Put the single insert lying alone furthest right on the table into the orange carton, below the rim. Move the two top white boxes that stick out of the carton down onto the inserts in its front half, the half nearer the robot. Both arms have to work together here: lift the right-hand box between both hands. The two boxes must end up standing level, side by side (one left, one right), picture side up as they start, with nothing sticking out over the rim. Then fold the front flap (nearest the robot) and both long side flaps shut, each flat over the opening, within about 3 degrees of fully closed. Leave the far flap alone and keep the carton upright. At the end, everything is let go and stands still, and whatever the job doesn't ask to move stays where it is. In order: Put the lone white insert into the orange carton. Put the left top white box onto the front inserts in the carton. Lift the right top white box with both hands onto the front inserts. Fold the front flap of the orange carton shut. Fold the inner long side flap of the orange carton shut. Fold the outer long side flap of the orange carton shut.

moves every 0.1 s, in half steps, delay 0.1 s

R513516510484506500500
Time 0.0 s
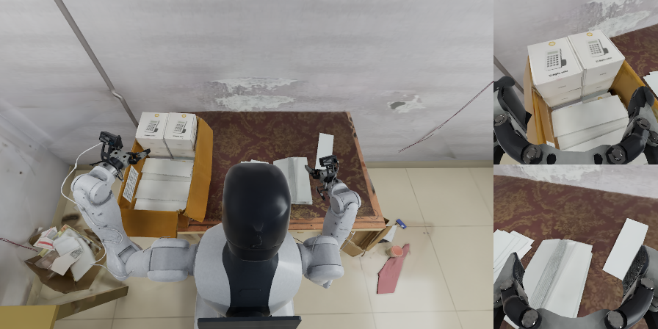C562 R589761397473528592596499528121e584786279 L394720396534525590593502464120e391760284

R525532520470512499500
R528530529466512499500
R526530528464512498500
R528528529464512497500e573466552
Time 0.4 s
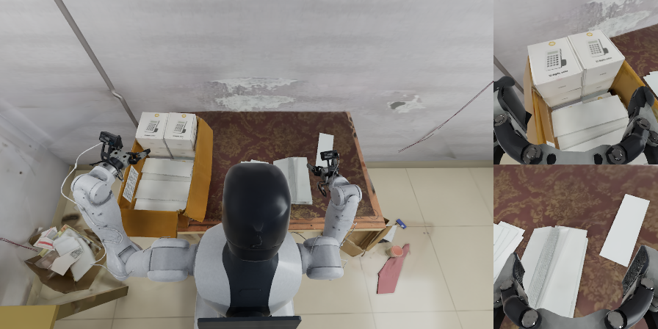C562 R594769400482550584598505518121e591783287 L394720396534525590593502464120e391760284

R528528531466512497500e582456547
R530534527464512497500
R526536526464512498500
R528532529464512498500e564440554
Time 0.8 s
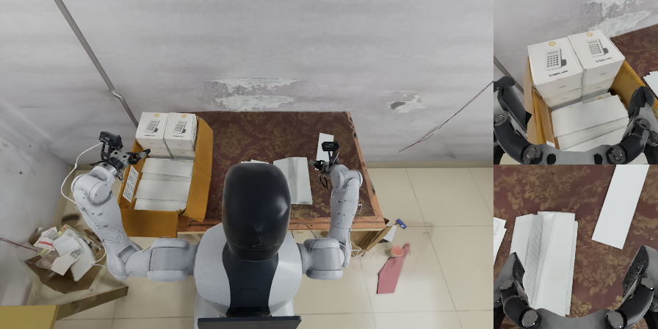C562 R600776405489571570599508507121e604774299 L394720396534525590593502464120e391760284

R530530529464512498500e592412547
R539532524462512494500
R537534524462514494500
R535534526462514496500
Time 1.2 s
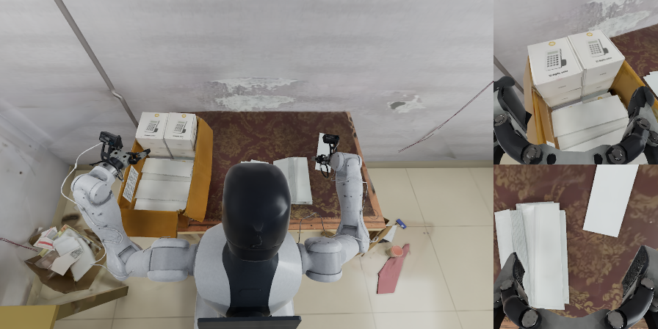C562 R605783410495587549600509496121e616759309 L394720396534525590593502464120e391760284

R538532526462514494500
R528514516479508495500
R524510516482508497500
R520518515478510499500e495444546
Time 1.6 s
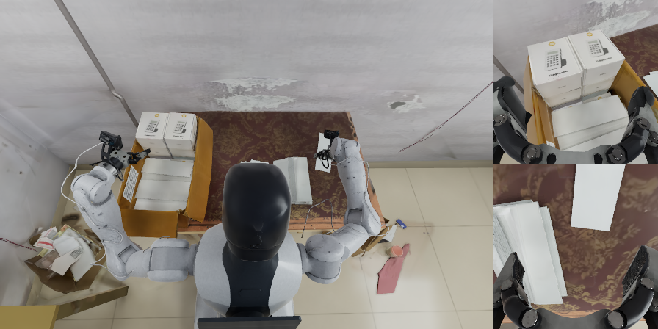C562 R610788414499595531599506488121e619745320 L394720396534525590593502464120e391760284

R522518516478510497500
R514506512488504498500
R509506509490504500500
R509510507488504500500e486470528
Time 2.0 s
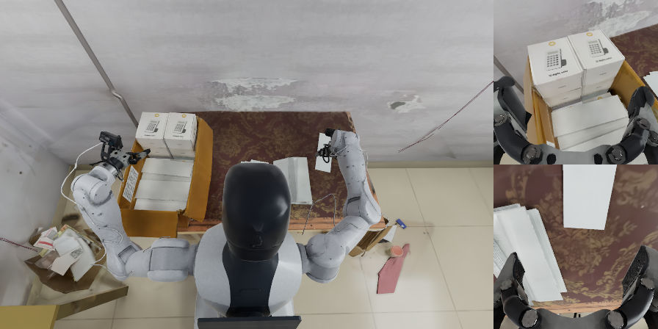C562 R613791416500598520598503482121e617738328 L394720396534525590593502464120e391760284

R509510507488504498500
R513508508490504497500
R509508507490504498500
R507510507488504500500
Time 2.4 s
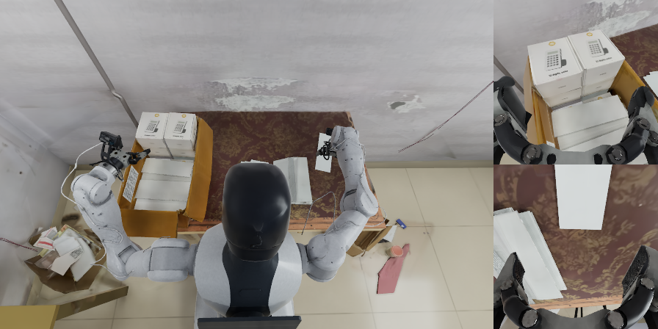C562 R615793418501599512598501480121e613733333 L394720396534525590593502464120e391760284

R507506507490504498500
R506502503
hold
hold
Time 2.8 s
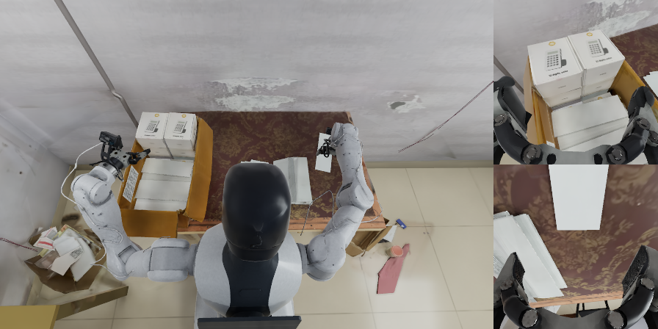C562 R616794419502600508598500478121e609731337 L394720396534525590593502464120e391760284

hold
R500530500
R502560500
R499570496500502502500
R499566494
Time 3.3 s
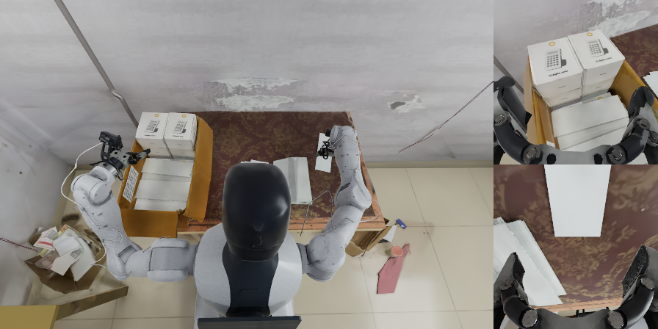C562 R616803419502600509597500478121e608734337 L394720396534525590593502464120e391760284

R501558496
R498552498
R496530499
R496526499
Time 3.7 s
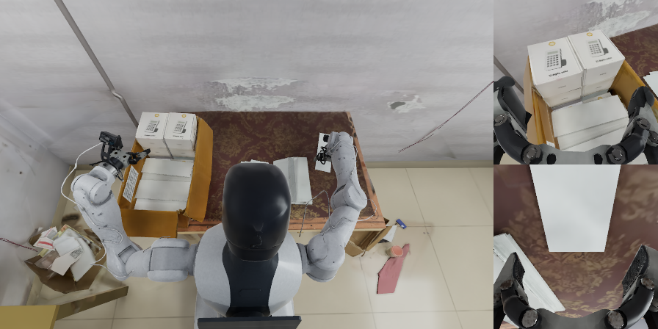C562 R616812418502600508597500477121e605737338 L394720396534525590593502464120e391760284

R498526502e491498509
R498528498e489498508
R507520497
R502516500
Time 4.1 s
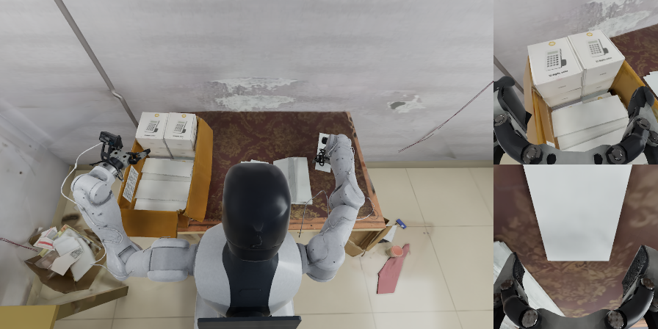C562 R616816418502600509597501477121e604737339 L394720396534525590593502464120e391760284

R498516500
R498514498
R498514498
R498514500
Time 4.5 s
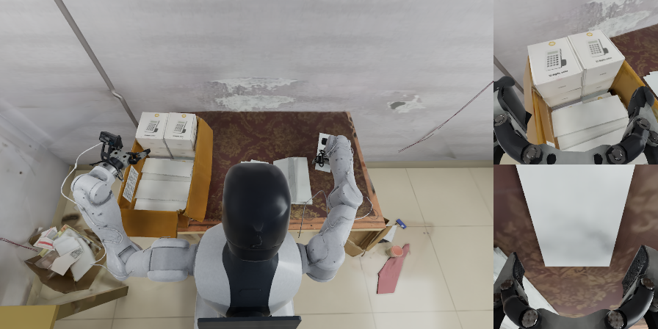C562 R616819419502600509597500477121e602738339 L394720396534525590593502464120e391760284

R498512500
R498508500
R500504498
hold
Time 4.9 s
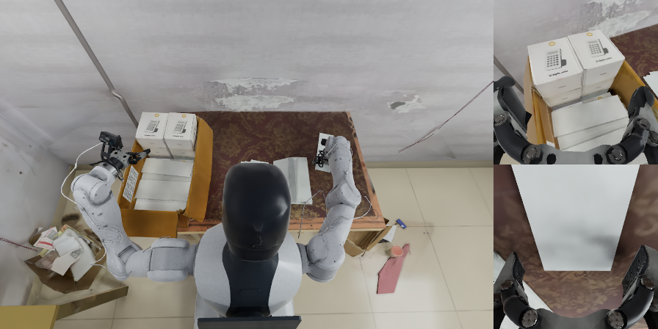C562 R616820419501600509597501477121e602738340 L394720396534525590593502464120e391760284

hold
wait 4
R500500500500500500493
R500500500500500500493
R500500500500500500486
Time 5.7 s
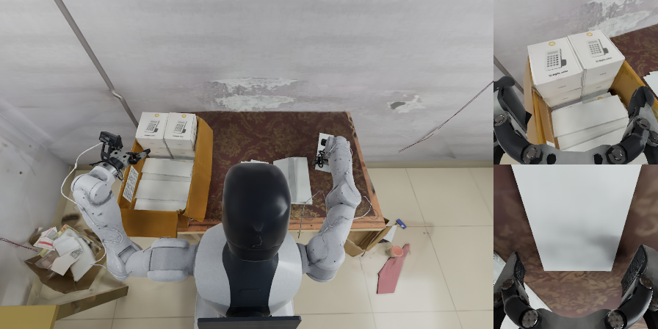C562 R616820418501600508597501477115e602739340 L394720396534525590593502464120e391760284

R500500500500500500486
R500500500500500500486
R498502500498500500486
R498504498498500500486
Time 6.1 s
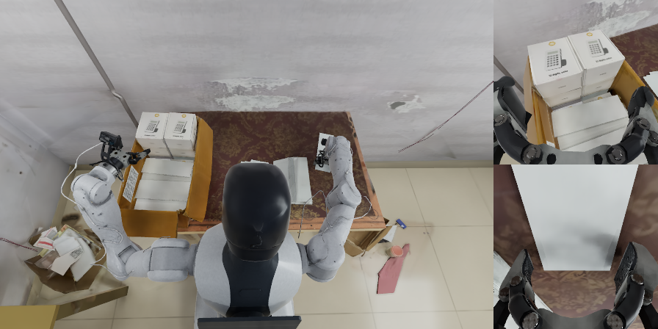C562 R616820419502600509597501477098e602738340 L394720396534525590593502464120e391760284

R496506497500500500486
R499504496498500500486
R499504494498500500486
R497506493498500500486
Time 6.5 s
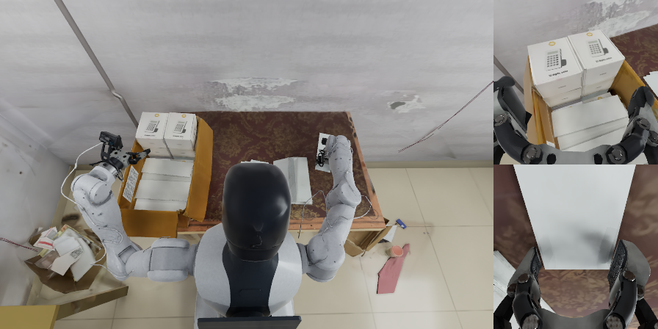C562 R616819419502600509597500476081e602738340 L394720396534525590593502464120e391760284

R497508493498498500486
R499508494498500500493
R501508494498500500493
R501508494498500500493
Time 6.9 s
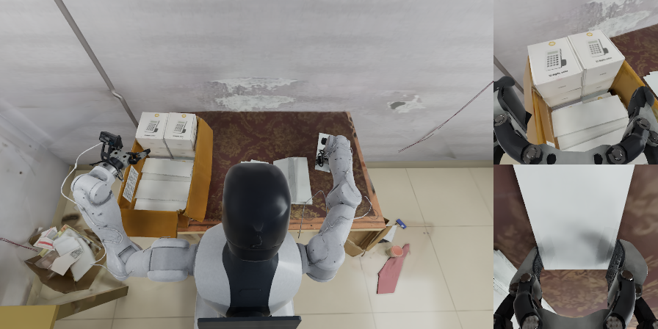C562 R616819419502600509597500477080e603738339 L394720396534525590593502464120e391760284

R499508494
R499508494
R501508494
R501508494
R499508494
R499508494
R499508494
R501508494
R501508494
R499508494
R499508494
R499508494
R503500478
R506492462
R513494441498498500490
R515498429500496500486
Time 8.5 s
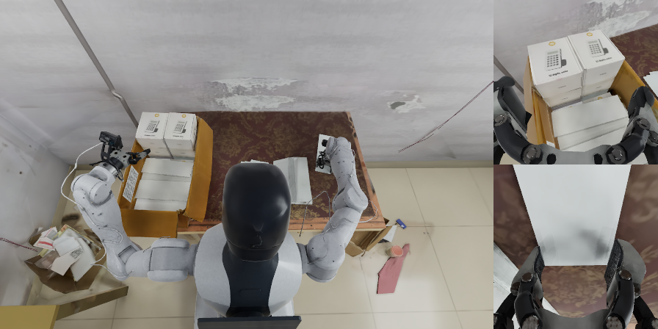C562 R617818413502600508597500477073e610739333 L394720396534525590593502464120e391760284

R510500445500496502488
R510500447500498500493
R500500500
R500500500
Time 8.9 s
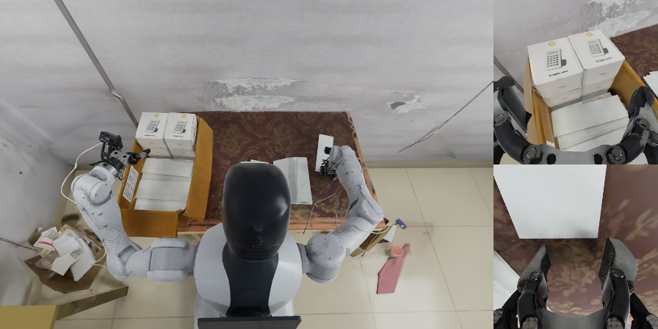C562 R619818404502600508598500478061e620739323 L394720396534525590593502464120e391760284

R494498499
R501500492
hold
hold
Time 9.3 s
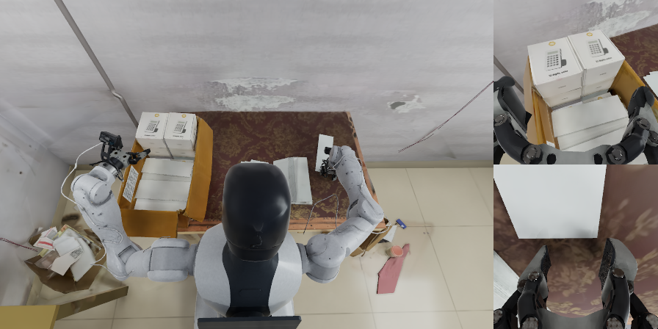C562 R618818404502600508598500478061e620739324 L394720396534525590593502464120e391760284

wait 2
R503488507500500500540
R502476514500500500540
R497476534498500502540
R489486547496500501528
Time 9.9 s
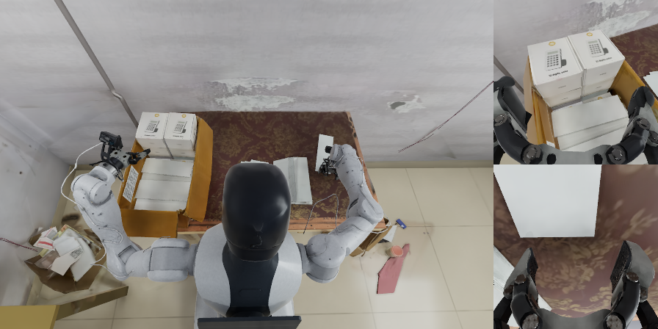C562 R619815406501600507598500478104e617738327 L394720396534525590593502464120e391760284

R485496548496502501517
R488500539496502501507
R491500531
R495506519
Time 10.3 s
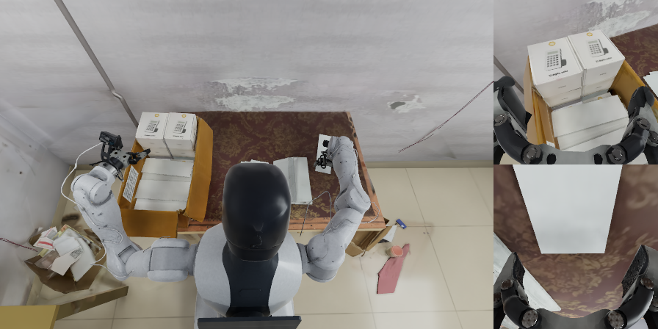C562 R616816414500600504597501477121e608738336 L394720396534525590593502464120e391760284

R497512510
R501516504
R500514502e484494514
R498512500e488492510
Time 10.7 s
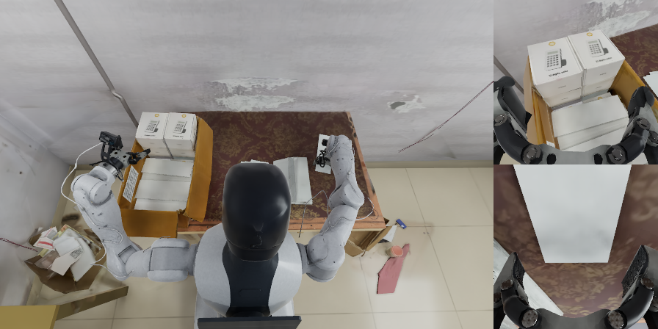C562 R616818415499600504597502477121e604737339 L394720396534525590593502464120e391760284

R504506501
R502506502
R498508502
R498506502
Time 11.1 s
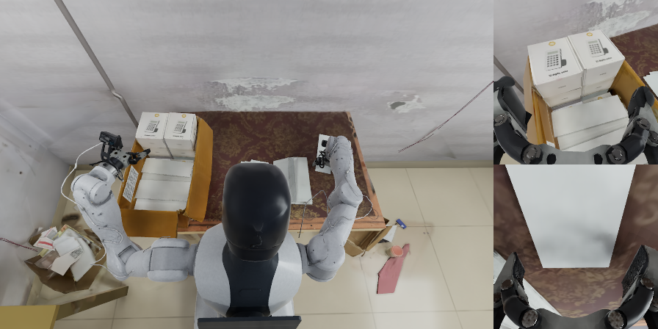C562 R616820416501600504597500477121e603737340 L394720396534525590593502464120e391760284

Re489500506
hold
hold
hold
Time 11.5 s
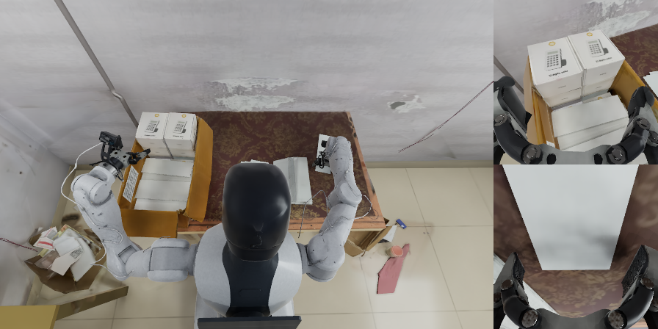C562 R616820416501600504597500477121e602737340 L394720396534525590593502464120e391760284

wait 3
R500498500498500500493
R500500500498500500493
R500500500500500500486
R502500498500500500486
R502500498500500500486
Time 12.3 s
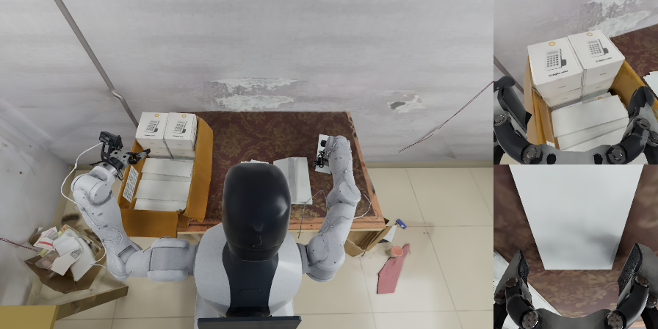C562 R616820416500600504597501478105e601737340 L394720396534525590593502464120e391760284

R502502498500500500486
R500502498498500500486
R501504496498500500486
R499506496498500500486
